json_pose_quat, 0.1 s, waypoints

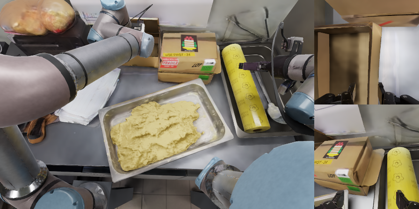R 521 -330 234, 60 37 -71, 23 -93 -29, 87. L 702 180 136, 25 -1 -97, -97 3 -25, 41. Camera 81 2 769, 43 4 -90, 4 -100 -3
{"right": {"position": [0.521, -0.330, 0.234], "rotation": [0.179, -0.922, -0.062, -0.337], "gripper": 0.087}, "left": {"position": [0.702, 0.180, 0.136], "rotation": [0.089, -0.690, 0.713, -0.093], "gripper": 0.041}}

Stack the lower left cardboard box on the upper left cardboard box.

{"right": {"position": [0.521, -0.330, 0.233], "rotation": [0.179, -0.924, -0.060, -0.333], "gripper": 0.088}, "left": {"position": [0.704, 0.180, 0.115], "rotation": [0.057, -0.697, 0.712, -0.055], "gripper": 0.043}}
